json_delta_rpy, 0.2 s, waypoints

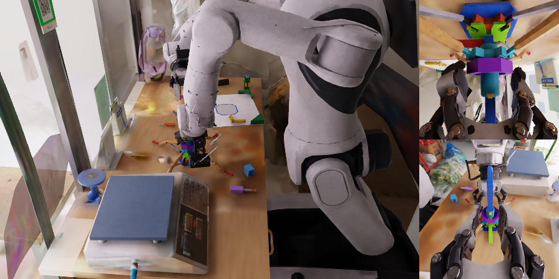R 409 -101 223, -25 93 -26, 97 25 0, 32. L 389 -20 82, 16 -59 -79, 97 26 1, 67. Camera 245 1013 825, 6 -81 -58, -100 -7 0

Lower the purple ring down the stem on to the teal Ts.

{"right": {"position": {"x": -0.1, "y": -0.1, "z": -0.3}}, "left": {"position": {"x": 0.1, "y": -0.1, "z": -5.5}, "rotation": {"roll": -0.1, "pitch": 0.0, "yaw": 0.0}, "grip": 0.40}}
